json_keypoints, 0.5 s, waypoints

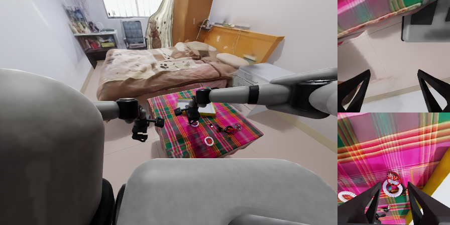R 455 -91 45, 0 0 -100, 99 13 0, 52. L 334 181 81, -4 -1 -100, -100 -1 4, 89. Base. Camera 68 57 535, 68 -1 -73, 0 -100 1
{"right": {"points": [454.7, -90.7, 164.8, 419.1, -95.6, 44.8, 490.5, -86.5, 44.9]}, "left": {"points": [338.9, 182.2, 200.5, 279.6, 180.6, 82.7, 388.9, 181.9, 78.5]}, "base": [0.0, 0.0, 0.000]}

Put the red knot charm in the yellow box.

{"right": {"points": [453.4, -92.6, 137.2, 417.0, -96.7, 17.4, 488.5, -88.9, 17.0]}, "left": {"points": [338.9, 182.2, 200.6, 279.7, 180.6, 82.8, 388.9, 182.0, 78.5]}, "base": [0.0, 0.1, 0.000]}
